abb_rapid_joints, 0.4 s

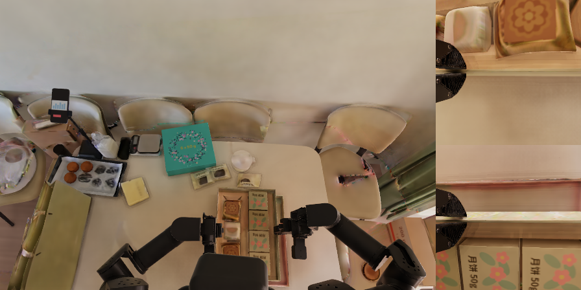R joints -33 -65 61 -104 56 -45 44, 298 -245 125, 2 22 -98, 2 98 22, 7. L joints -18 28 -51 -108 -73 -38 -80, 298 30 124, 18 -12 -98, 3 99 -11, 5. Camera 65 26 1384, 47 0 -88, 2 -100 1
T_ROB_R: MoveAbsJ [-32.9,-65.0,61.0,-103.6,55.6,-45.5,44.3], vmax, fine, tool0;
T_ROB_R: g_MoveTo 6.9;
T_ROB_L: MoveAbsJ [-17.7,28.0,-50.6,-108.1,-73.0,-37.8,-79.9], vmax, fine, tool0;
T_ROB_L: g_MoveTo 5.2;

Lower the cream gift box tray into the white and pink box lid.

T_ROB_R: MoveAbsJ [-29.0,-70.1,60.8,-101.9,66.0,-43.7,26.5], vmax, fine, tool0;
T_ROB_R: g_MoveTo 0.0;
T_ROB_L: MoveAbsJ [-17.9,21.5,-54.8,-107.4,-79.5,-34.6,-86.2], vmax, fine, tool0;
T_ROB_L: g_MoveTo 0.0;
